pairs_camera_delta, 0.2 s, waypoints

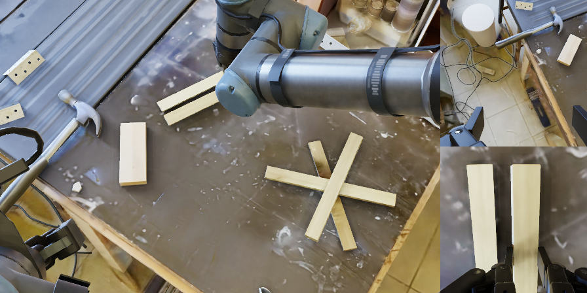R 29 -130 1164, 0 45 89, 50 77 -39, 27. L -223 126 600, -25 5 97, 83 -49 25, 87. Camera 1008, 0 -45 -89

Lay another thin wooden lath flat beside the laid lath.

R: position x=+1 y=+5 z=+9 rotation rx=-0.1 ry=+0.2 rz=+0.0 grip=-27
